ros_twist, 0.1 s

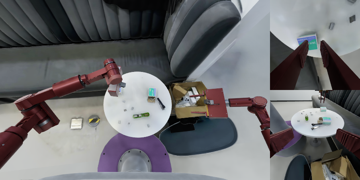R 405 -353 127, 7 88 -47, 100 -8 1, 92. L 518 112 93, 1 0 -100, -99 12 -1, 23. Base. Head 0 69. Camera 225 0 824, 36 0 -93, 1 -100 0

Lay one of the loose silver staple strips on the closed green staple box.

right_twist: {linear: {x: 0.000, y: 0.000, z: 0.000}, angular: {x: 0.00, y: 0.00, z: 0.00}}
right_gripper: {position: 0.092}
left_twist: {linear: {x: -0.168, y: -0.088, z: -0.083}, angular: {x: -0.04, y: 0.04, z: -0.68}}
left_gripper: {position: 0.024}
cmd_vel: {linear: {x: 0.000, y: 0.000}, angular: {z: 0.00}}
head: {pan: 0.00, tilt: 0.00}
